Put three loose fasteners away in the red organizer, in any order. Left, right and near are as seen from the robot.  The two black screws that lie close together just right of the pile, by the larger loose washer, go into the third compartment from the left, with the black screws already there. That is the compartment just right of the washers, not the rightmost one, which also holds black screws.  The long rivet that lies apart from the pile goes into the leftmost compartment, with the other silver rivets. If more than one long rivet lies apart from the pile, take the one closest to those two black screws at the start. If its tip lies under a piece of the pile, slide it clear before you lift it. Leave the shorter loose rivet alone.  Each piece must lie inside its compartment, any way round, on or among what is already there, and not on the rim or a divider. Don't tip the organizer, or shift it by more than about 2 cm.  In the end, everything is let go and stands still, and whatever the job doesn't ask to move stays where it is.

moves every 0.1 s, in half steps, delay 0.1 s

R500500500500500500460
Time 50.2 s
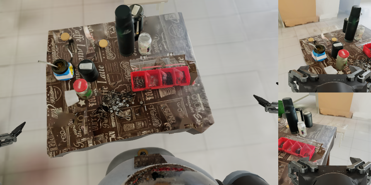C571 R611669310463557573589501545103e618641168 L388670284524559577596499471104e405639144

R500498500500500500460
R500498500500500500460e505472495
R500498500500500500460e505472495
R502502498498500498460
R500500500500500500462
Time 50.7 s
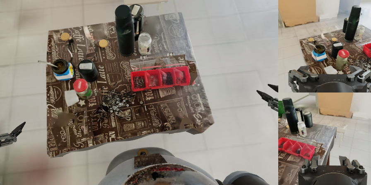C571 R611669310463557573589501545043e619638167 L388670284524559577596499471104e405639144

R500498502500500500478
R500500502500500500490
hold
hold
hold
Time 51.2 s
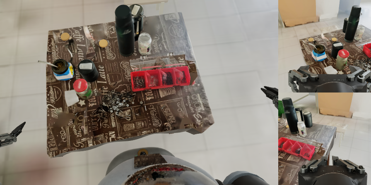C571 R611669310463557573589501545013e619637168 L388670284524559577596499471104e405639144

R497500504500498498500e504498503
R491504509501494496500e512494512
R484508516499488492500e525490524
R476516525498482486500e537484537
R467520534497476481500e547478553
R456526538497470479500e553472566
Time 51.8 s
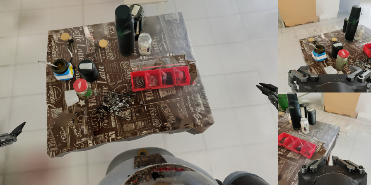C571 R607671314460561569584494553013e625635174 L388670284524559577596499471104e405639144

R446530543497464477500e558468579
R438536542498460473500e558464593
R427542542498454471500e556462607
R418548541496450469500e552460622
R410554538496446469500e544460635
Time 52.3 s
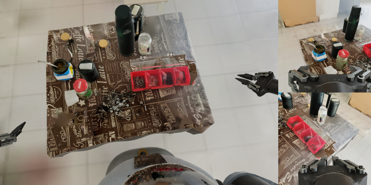C571 R591680326455572553557478579013e638626197 L388670284524559577596499471104e405639144

R403558531498440467500e530460644
R400566522498438467500e517462652
R393568513498436467500e502464658
R392574505500432468500e488468662
R389574497500430470500e469474661
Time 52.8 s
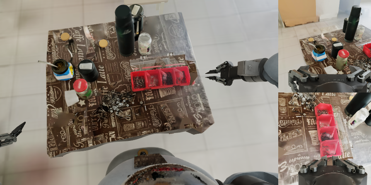C571 R565695332456586527498469595013e643617235 L388670284524559577596499471104e405639144

R395574487500430470500e454476659
R395572483504428470500e438482655
R399576472502428472500e425488647
R404574462502430472500e412494637
R410570461504432474500e404498624
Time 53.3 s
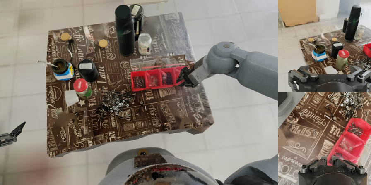C571 R538714328471595505434476571013e629612274 L388670284524559577596499471104e405639144

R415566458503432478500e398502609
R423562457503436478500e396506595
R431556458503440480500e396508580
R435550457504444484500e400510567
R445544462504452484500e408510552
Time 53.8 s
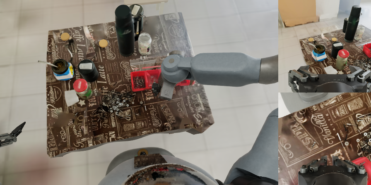C571 R517729318489599498403490520013e603613300 L388670284524559577596499471104e405639144

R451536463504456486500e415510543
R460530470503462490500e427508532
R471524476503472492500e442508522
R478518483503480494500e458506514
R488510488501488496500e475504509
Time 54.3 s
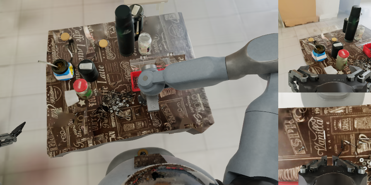C571 R506737310499600500401499486013e585614309 L388670284524559577596499471104e405639144

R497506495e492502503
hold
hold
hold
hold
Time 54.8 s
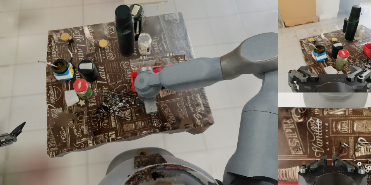C571 R505738309500600500401500483013e583615309 L388670284524559577596499471104e405639144

R517506476500498500500e513502496
R550514420500494498500e536504489
R573516367498492500500e553506481
R558508371496492501500e547506482
R526498431496496501500e523504491
R503496480
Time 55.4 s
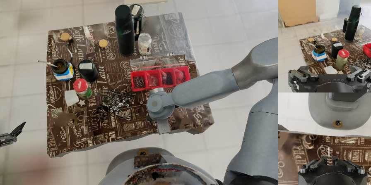C571 R516740290500600500402500479013e590616307 L388670284524559577596499471104e405639144

hold
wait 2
R500502498
R502506498
R502508498
R502510500
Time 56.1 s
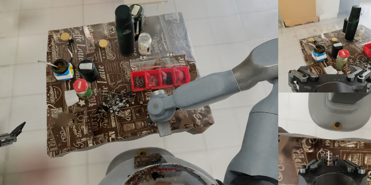C571 R517740288500600499402500478013e591617307 L388670284524559577596499471104e405639144

R502510500
R500510500
R500510500
R500508500
R500508500
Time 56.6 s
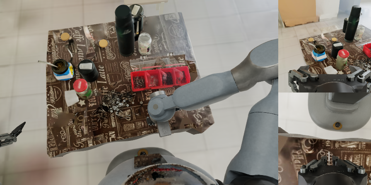C571 R517742288500600499402500479013e590618307 L388670284524559577596499471104e405639144

R500508500
R500510500
R500510500
R500500500
hold
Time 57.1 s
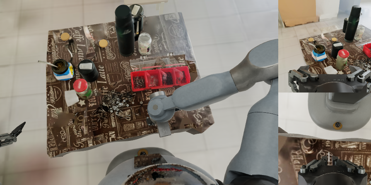C571 R517743288500600499402500478012e590618307 L388670284524559577596499471104e405639144

R500498500
hold
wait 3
R500500502500500500495
R500502502500500500495
R500502502500500500495
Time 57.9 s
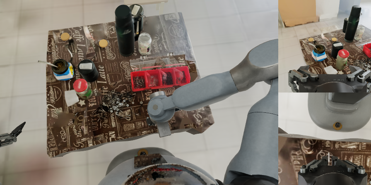C571 R517743288500600499402500479008e590618307 L388670284524559577596499471104e405639144

R500502500500500500495
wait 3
R500500500500500500506
R500478500
R500454500
R497434504
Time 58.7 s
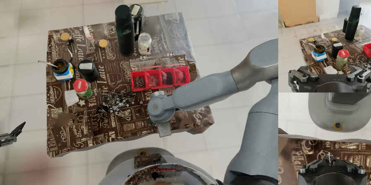C571 R517741288500600499402500479004e591617307 L388670284524559577596499471104e405639144

R497428504
R497424504
R497424504
R497454504
R497484504
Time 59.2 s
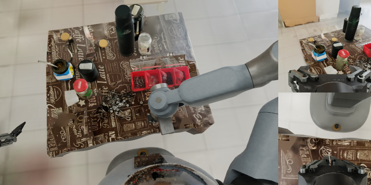C571 R517724288500600499402500479004e595607304 L388670284524559577596499471104e405639144

hold
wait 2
R497500510500502500500e498500502
R489506537502510498500e489504507
R475510575505522497500e476510513
R463514604505534497500e465518517
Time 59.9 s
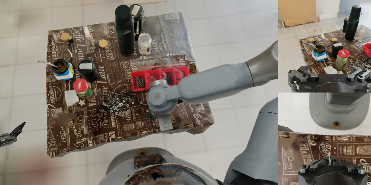C571 R515724293501600500401501484004e593607305 L388670284524559577596499471104e405639144

R454514625506542499500e457520520
R449510634506546501500e453524522
R447506634502548500500e449526521
R448504626500550502500e447528519
R450502612499546504500e449526515
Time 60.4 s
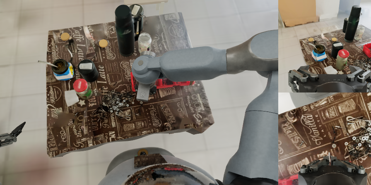C571 R503725322502600501402502521004e583612309 L388670284524559577596499471104e405639144

R459500591499540504500e458524512
R468498568500530502500e466520509
R480500540498518502500e477512505
R490502517498508502500e490506503
R497504506
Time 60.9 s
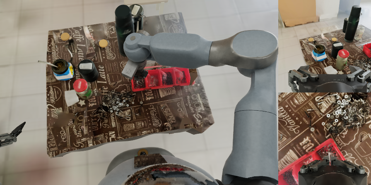C571 R495725339500600500411500546004e574616312 L388670284524559577596499471104e405639144

R498504498
R498502498
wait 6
R498522500e494512501
R498562500e488532502
R502574498e486540502
R507546495e492524501
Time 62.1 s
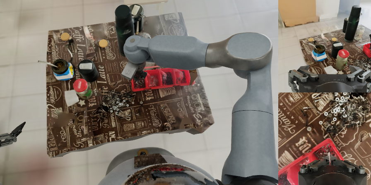C571 R495732340499600500411499546004e573619312 L388670284524559577596499471104e405639144

R504510503
R501500504
hold
hold
R502498502502500500514
R502498502502500500507
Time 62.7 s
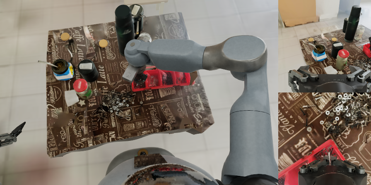C571 R495736339499600499412500547005e572622312 L388670284524559577596499471104e405639144

R502496500
R504494503
R504466503
R504438503
R499426506
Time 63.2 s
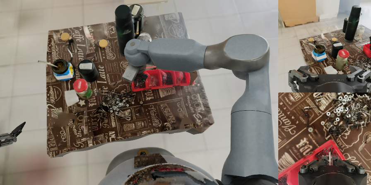C571 R495730339500600499411500546012e573619312 L388670284524559577596499471104e405639144

R499432504
R500462502
R500486502
hold
hold
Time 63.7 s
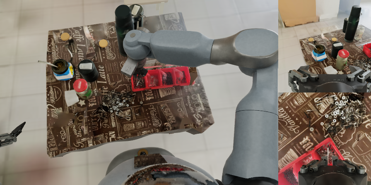C571 R495721340499600500411499546012e575615311 L388670284524559577596499471104e405639144

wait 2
R502514482500502498500e502506500
R504548440498506498500e508522499
R509582390498508500500e517542496
R518594357498506500500e523552493
R518578357498504500500e521548493
R512548397e513534496
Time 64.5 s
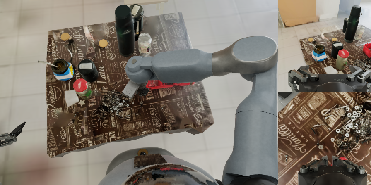C571 R497736320500600501415499553012e578621311 L388670284524559577596499471104e405639144

R507520452e506514497
R501504490
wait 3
R502504502
R502508502
R504510503
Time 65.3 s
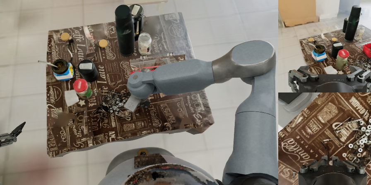C571 R498740310500600500415500553012e579625310 L388670284524559577596499471104e405639144

R504510501
R502510500e489486505
R500512500e485482506
R499508504
R499506504
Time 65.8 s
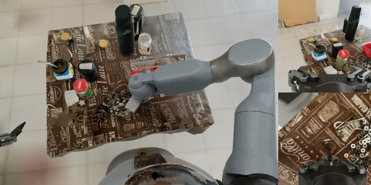C571 R499743310500600500415500553012e578623311 L388670284524559577596499471104e405639144

R498506502
R500500500
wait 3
R500502500500500500495
R500504500500500500495
R500502500500500500495
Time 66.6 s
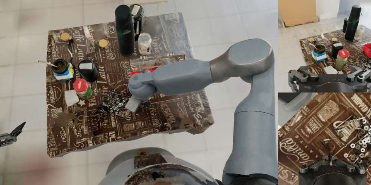C571 R499743311500600500415500553007e578623311 L388670284524559577596499471104e405639144

R500502500500500500495
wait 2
R500502500500500500506
R500478500
R500456500
R495436503
R494430503e506448499
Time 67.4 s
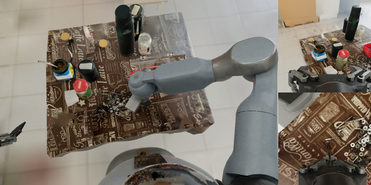C571 R500739310500600500415500553005e579620310 L388670284524559577596499471104e405639144

R496430501e506446497
R499430504
R498458502
R495482503
R498496498
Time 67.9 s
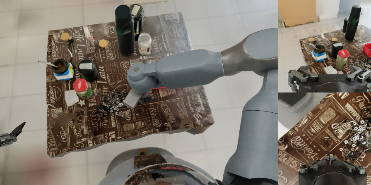C571 R499725311500600500415500553005e581611310 L388670284524559577596499471104e405639144

hold
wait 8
R513502526500504500500e510500497
R550504588500512500500e540498487
R606506654500524500500e570496475
R654504685500530498500e586496465
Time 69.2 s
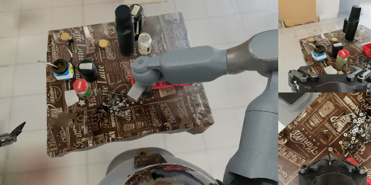C571 R505725321499600499417500556005e585611308 L388670284524559577596499471104e405639144

R665500666502530498500e578498464
R624500610502522498500e552498475
R558500546500510498500e520500489
R513502510
hold
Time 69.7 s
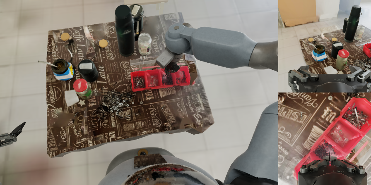C571 R532725348500600500428500570005e599611303 L388670284524559577596499471104e405639144

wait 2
R500526502e495512503
R500570502e486536510
R503584496e484542510
R507552491e493524505
R502514498
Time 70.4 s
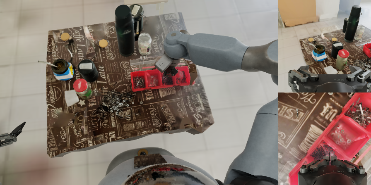C571 R532736348500600500428500569005e597616304 L388670284524559577596499471104e405639144

hold
hold
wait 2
R500500500500500500514
R502498500500500500507
R502496500
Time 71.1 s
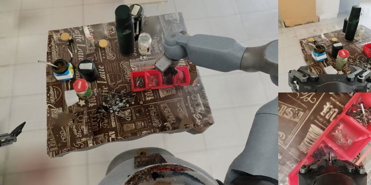C571 R532737348500600500428500569010e596616304 L388670284524559577596499471104e405639144

R500494500
R500466500
R502440498
R499404504
R498386502
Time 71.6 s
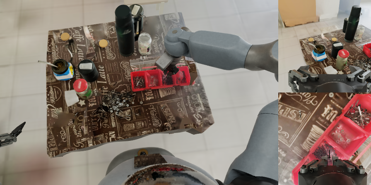C571 R532726347501600499428501569012e598612303 L388670284524559577596499471104e405639144

R495426503
R498476502
R503502494
R505502497
R504502499
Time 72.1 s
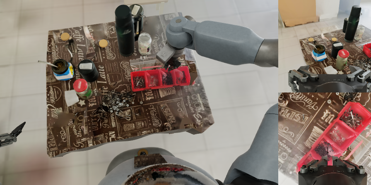C571 R531716348500600500428500569012e599606302 L388670284524559577596499471104e405639144

hold
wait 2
R479520479500486498500e487506508
R423560427503450494500e449518529
R360602347501408492500e402534549
R333614279496386497500e375548553
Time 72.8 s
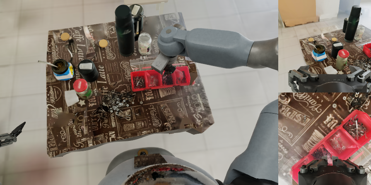C571 R522724340503600503414501551012e594608304 L388670284524559577596499471104e405639144

R355596264491394505500e381548540
R412556320489430505500e418534521
R467520417494470501500e465516507
R492504483500494502500
hold
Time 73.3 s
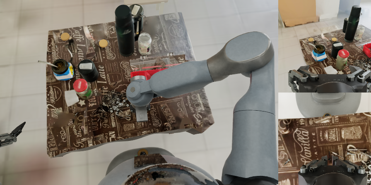C571 R498740302500600499400500491012e574617312 L388670284524559577596499471104e405639144

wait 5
R500504500
R500508500
R502510502
R500508502
R500508502
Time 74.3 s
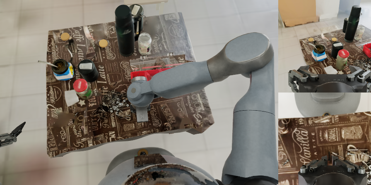C571 R498742302499600500400499491012e574617312 L388670284524559577596499471104e405639144

R498508500
R500508500
R498508500e500516500
R500508500e500516500
R500500500
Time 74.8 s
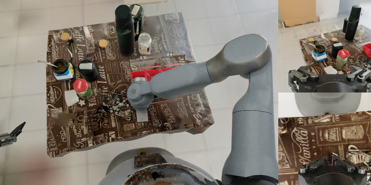C571 R498743302499600500400499491011e574619312 L388670284524559577596499471104e405639144

hold
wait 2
R500502500500500500495
R500502500500500500495
R500502500500500500495
R500502502500500500495
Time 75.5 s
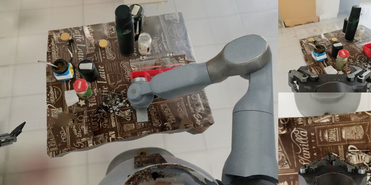C571 R498743302499600500400499491005e574619312 L388670284524559577596499471104e405639144

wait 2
R500502500500500500506
R500478500
R500456502
R495416503
R495392503
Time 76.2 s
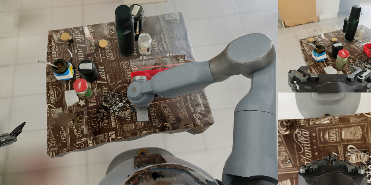C571 R499738301500600499400500492005e576617311 L388670284524559577596499471104e405639144

R493426505
R495474503
hold
hold
hold
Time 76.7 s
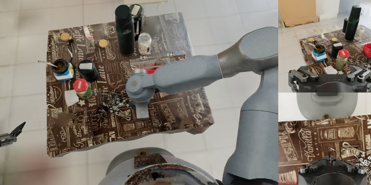C571 R498727302499600500400499491005e580610310 L388670284524559577596499471104e405639144

hold
R516498530500512498500e515498496
R556498603500540498500e553500485
R614498683502572498500e593502469
R666494717504590499500e611502455
R680492689502584500500e602502452
R636492622502558500500e567502465
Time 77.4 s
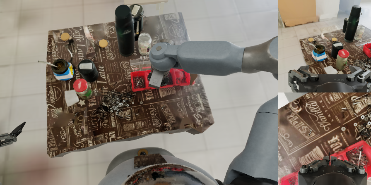C571 R527726339500600499411500546005e596610304 L388670284524559577596499471104e405639144

R563496553502524500500e526502485
R510498514
hold
hold
hold
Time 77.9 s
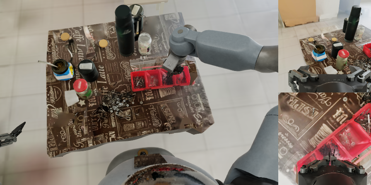C571 R535725345500600500417500555005e603611300 L388670284524559577596499471104e405639144

hold
R498522502e493510505
R500566502e484532512
R503584494e482542514
R505552491e489526507
R502514498
hold
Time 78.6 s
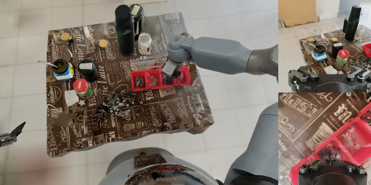C571 R535737345499600500417500555005e600616302 L388670284524559577596499471104e405639144

hold
hold
R500500500500500500514
R500498500500500500507
R500496500
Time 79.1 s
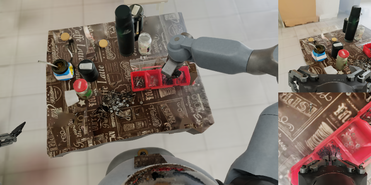C571 R535737345499600500417500555013e601615302 L388670284524559577596499471104e405639144

R500494500
R500466500
R498438500
R497406504
R498390502
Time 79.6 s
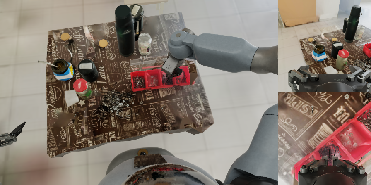C571 R535729345500600499417500555012e602612301 L388670284524559577596499471104e405639144

R497382504502500500540
R497384504502500500540
R498430502500500500540
R498476502500500502540
R503500496500500500540
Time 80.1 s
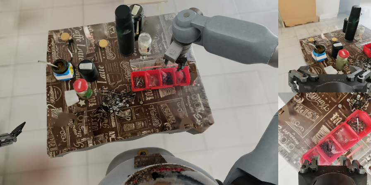C571 R535706346500600500417500556059e605602297 L388670284524559577596499471104e405639144

R502502498500500500538e498492500
R502502498500500500522
R502498498500500500510
hold
hold
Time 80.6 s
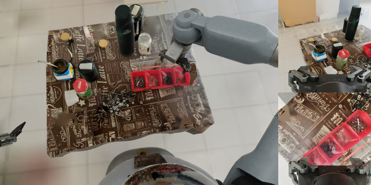C571 R535706346500600500417500556102e605601297 L388670284524559577596499471104e405639144

hold
hold
hold
hold
hold
